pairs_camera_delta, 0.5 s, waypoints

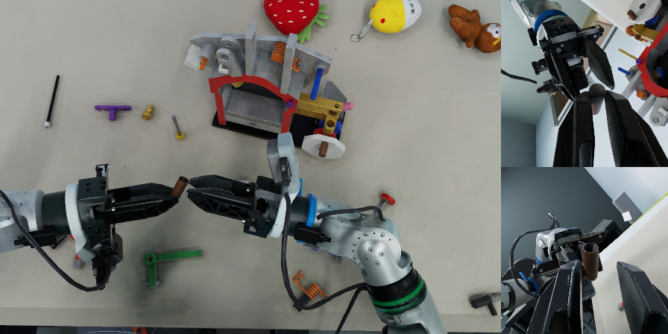R -62 26 495, -96 -26 -5, 7 -43 90, 29. L -97 35 493, 97 -15 21, -26 -58 77, 11. Camera 663, 0 -36 -93

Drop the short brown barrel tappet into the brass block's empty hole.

R: position x=-13 y=-1 z=-3 rotation rx=+0.2 ry=-0.7 rz=-0.1 grip=-29 | L: position x=+0 y=+0 z=+0 rotation rx=+0.0 ry=+0.0 rz=-0.1 grip=-11
